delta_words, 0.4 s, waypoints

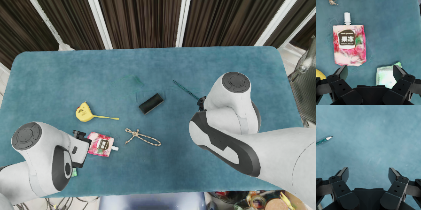R 199 772 235, 0 100 0, 44 0 -90, 74. L -296 785 106, 2 100 1, -24 2 -97, 85. Camera 878, 0 93 36, 100 0 0

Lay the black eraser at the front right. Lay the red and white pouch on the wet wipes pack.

R left 152 down 20 away 75 ccw 9 tipleft 1 close 1 L right 81 down 7 away 20 ccw 1 tipleft 1 open 1
